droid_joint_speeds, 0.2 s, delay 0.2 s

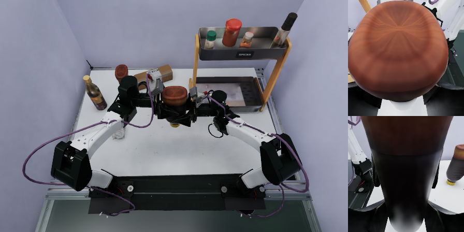R joints 28 85 50 30 -62 -3, 267 12 238, 0 100 -1, 100 0 -3, 54. L joints -27 81 60 15 66 3, 269 6 304, 0 -100 -1, -100 0 3, 59. Camera -161 19 949, 51 0 -86, 0 -100 0

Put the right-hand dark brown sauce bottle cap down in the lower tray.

[0.01, 0.00, -0.03, 0.00, 0.02, 0.00, 0.85, 0.00, -0.04, 0.04, 0.06, 0.00, -0.02, 0.00]
